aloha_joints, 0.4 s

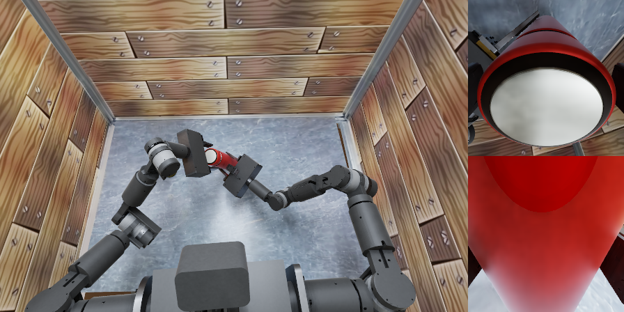R joints -14 86 121 74 -39 -54 -52, 544 -22 111, 76 59 -28, 64 -61 47, 65. L joints -141 -112 129 -84 -24 98 -155, 507 24 223, 31 -48 -82, 95 18 25, 86. Camera 7 -35 1117, 49 -3 -87, -7 -100 -1
[-2.456, -1.951, 2.255, -1.466, -0.426, 1.718, -2.700, 1.00, -0.245, 1.505, 2.107, 1.297, -0.679, -0.938, -0.912, 0.76]

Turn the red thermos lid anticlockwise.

[-2.296, -1.852, 2.157, -1.632, -0.532, 1.531, -2.705, 1.00, -0.263, 1.467, 2.151, 1.287, -0.755, -0.893, -0.797, 0.61]
